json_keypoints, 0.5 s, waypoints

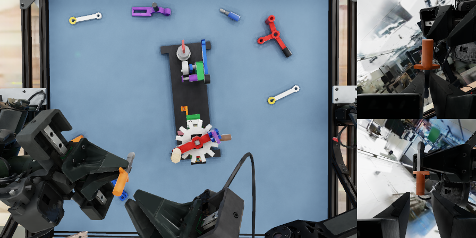R -109 62 416, 63 78 3, -61 52 -59, 23. L -68 91 387, 11 -96 25, -78 -24 -58, 5. Camera 4 2 697, -2 3 -100, 0 -100 -3
{"right": {"points": [-185.0, -30.9, 412.4, -96.1, 50.8, 429.2, -122.6, 73.5, 403.7]}, "left": {"points": [-81.1, 206.7, 356.8, -78.2, 88.2, 379.5, -58.4, 94.2, 394.2]}}

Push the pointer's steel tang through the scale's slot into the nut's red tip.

{"right": {"points": [-165.7, -6.7, 414.1, -76.7, 75.0, 430.6, -102.9, 97.5, 406.0]}, "left": {"points": [-81.2, 206.7, 357.0, -76.2, 88.8, 381.2, -60.6, 93.6, 392.8]}}
